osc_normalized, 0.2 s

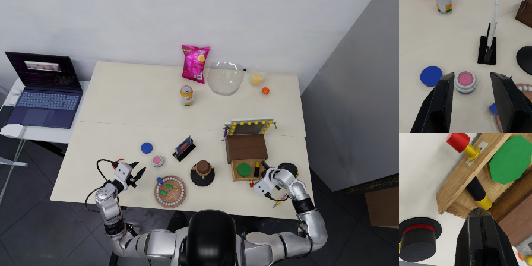R 280 -226 103, 28 13 -95, 62 73 28, 0. L 258 282 173, 77 -48 -42, -53 -85 0, 34. Camera 56 42 1001, 40 2 -92, 7 -100 1

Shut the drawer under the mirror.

[-0.024, -0.013, -0.011, 0.143, 0.009, -0.178, 1.00, 0.000, 0.000, 0.000, 0.000, 0.000, 0.000, 0.13]
